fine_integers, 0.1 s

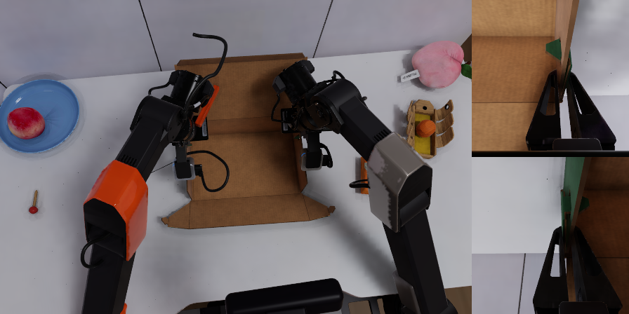R 423 -135 79, 32 -2 -95, 5 100 0, 8. L 433 122 78, 36 0 -93, 2 100 1, 8. Camera 74 50 870, 34 -4 -94, -11 -99 0
42270,-13453,7864,762,28105,-126,751,43345,12249,7787,328,27722,75,769

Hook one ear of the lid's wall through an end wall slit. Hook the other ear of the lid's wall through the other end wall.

42302,-13465,7889,769,28112,-133,2000,43083,12201,7772,324,27812,-23,2026
